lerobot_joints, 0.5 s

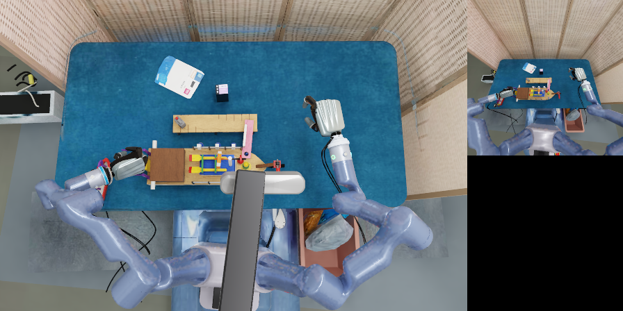R joints 56 -46 2 -115 -41 65 -13, 500 -201 331, 19 65 -74, 88 23 42, 28, tips -33 84 130, -32 134 132, -28 83 92, -42 84 79, -72 98 93. L joints -50 -82 67 -45 82 111 39, 368 388 160, 63 25 -73, 12 -97 -22, 31, tips 17 80 124, 15 133 127, 15 85 84, 29 85 71, 58 99 87. Camera 167 9 1422, 17 1 -99, 6 -100 0
{"right_j1.pos": 56.1, "right_j2.pos": -45.9, "right_j3.pos": 2.2, "right_j4.pos": -114.6, "right_j5.pos": -40.8, "right_j6.pos": 65.3, "right_j7.pos": -12.9, "right_grip.pos": 31, "right_thumb_x.pos": -33.2, "right_thumb_y.pos": 83.6, "right_thumb_z.pos": 129.9, "right_index_x.pos": -31.7, "right_index_y.pos": 134.0, "right_index_z.pos": 131.8, "right_middle_x.pos": -27.8, "right_middle_y.pos": 83.4, "right_middle_z.pos": 92.0, "right_ring_x.pos": -41.9, "right_ring_y.pos": 84.0, "right_ring_z.pos": 78.5, "right_little_x.pos": -71.8, "right_little_y.pos": 97.6, "right_little_z.pos": 92.7, "left_j1.pos": -49.6, "left_j2.pos": -81.7, "left_j3.pos": 66.8, "left_j4.pos": -45.5, "left_j5.pos": 81.9, "left_j6.pos": 111.0, "left_j7.pos": 39.1, "left_grip.pos": 33, "left_thumb_x.pos": 17.4, "left_thumb_y.pos": 80.2, "left_thumb_z.pos": 124.0, "left_index_x.pos": 14.5, "left_index_y.pos": 133.5, "left_index_z.pos": 126.5, "left_middle_x.pos": 15.0, "left_middle_y.pos": 85.1, "left_middle_z.pos": 84.4, "left_ring_x.pos": 29.1, "left_ring_y.pos": 85.0, "left_ring_z.pos": 70.9, "left_little_x.pos": 57.8, "left_little_y.pos": 98.8, "left_little_z.pos": 87.2}

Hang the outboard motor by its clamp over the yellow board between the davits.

{"right_j1.pos": 56.1, "right_j2.pos": -45.9, "right_j3.pos": 2.2, "right_j4.pos": -114.6, "right_j5.pos": -40.8, "right_j6.pos": 65.3, "right_j7.pos": -12.9, "right_grip.pos": 37, "right_thumb_x.pos": -33.1, "right_thumb_y.pos": 83.9, "right_thumb_z.pos": 129.8, "right_index_x.pos": -31.6, "right_index_y.pos": 133.4, "right_index_z.pos": 131.7, "right_middle_x.pos": -27.8, "right_middle_y.pos": 83.4, "right_middle_z.pos": 92.0, "right_ring_x.pos": -41.9, "right_ring_y.pos": 84.0, "right_ring_z.pos": 78.5, "right_little_x.pos": -71.6, "right_little_y.pos": 97.5, "right_little_z.pos": 92.5, "left_j1.pos": -47.2, "left_j2.pos": -69.5, "left_j3.pos": 58.8, "left_j4.pos": -67.8, "left_j5.pos": 83.9, "left_j6.pos": 115.5, "left_j7.pos": 37.0, "left_grip.pos": 61, "left_thumb_x.pos": 18.8, "left_thumb_y.pos": 74.3, "left_thumb_z.pos": 126.5, "left_index_x.pos": 15.5, "left_index_y.pos": 143.2, "left_index_z.pos": 128.3, "left_middle_x.pos": 15.0, "left_middle_y.pos": 85.1, "left_middle_z.pos": 84.3, "left_ring_x.pos": 29.1, "left_ring_y.pos": 85.0, "left_ring_z.pos": 70.9, "left_little_x.pos": 57.8, "left_little_y.pos": 98.9, "left_little_z.pos": 87.3}
